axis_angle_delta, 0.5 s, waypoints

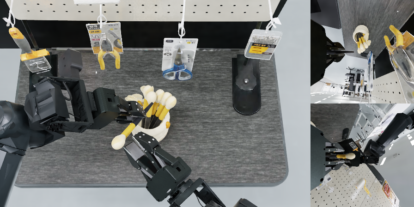R 403 43 284, 70 71 8, 36 -45 82, 31. L 482 52 257, 21 -71 -67, 22 -63 74, 12. Camera 132 -9 1143, 39 2 -92, 5 -100 0

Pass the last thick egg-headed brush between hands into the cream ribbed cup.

right position: 2.8 2.1 0.0; gripper: 3.1
left position: -0.1 -0.2 0.2; rotation: -0.84 0.07 -0.53 0.2; gripper: 0.0
